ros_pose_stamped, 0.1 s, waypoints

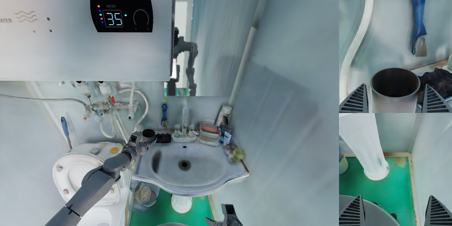R 299 -242 -102, 49 -2 -87, -2 -100 1, 119. L 641 155 186, 91 -26 -32, -32 -94 -13, 103. Base. Camera 46 25 744, 84 -1 -54, -1 -100 0
right_pose: {position: {x: 0.2994, y: -0.2417, z: -0.1025}, orientation: {x: 0.968, y: -0.009, z: 0.253, w: 0.007}}
right_gripper: {position: 0.1191}
left_pose: {position: {x: 0.6413, y: 0.1554, z: 0.1862}, orientation: {x: 0.795, y: -0.171, z: 0.580, w: 0.041}}
left_gripper: {position: 0.1028}
base: {forward: 0.0000, left: 0.0000, turn_left: 0.000}

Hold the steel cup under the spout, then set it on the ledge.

right_pose: {position: {x: 0.2996, y: -0.2416, z: -0.1033}, orientation: {x: 0.967, y: -0.009, z: 0.253, w: 0.007}}
left_pose: {position: {x: 0.6419, y: 0.1544, z: 0.1869}, orientation: {x: 0.795, y: -0.171, z: 0.581, w: 0.042}}
left_gripper: {position: 0.0847}
base: {forward: -0.0005, left: 0.0000, turn_left: 0.000}
